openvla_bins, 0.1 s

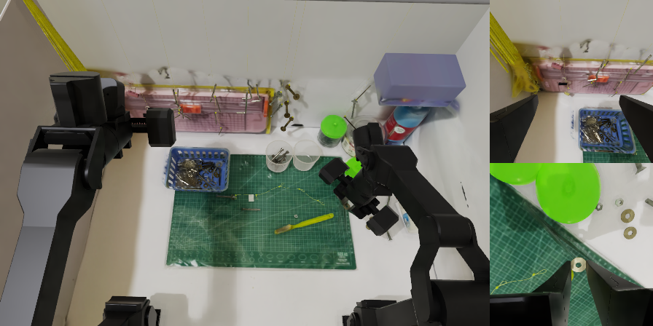R 246 102 774, -1 43 90, 62 71 -34, 13. L -210 -87 595, 0 -42 91, 100 1 0, 86. Camera 790, 0 -43 -90

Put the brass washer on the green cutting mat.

109 129 126 127 122 114 29 128 128 128 128 128 128 255
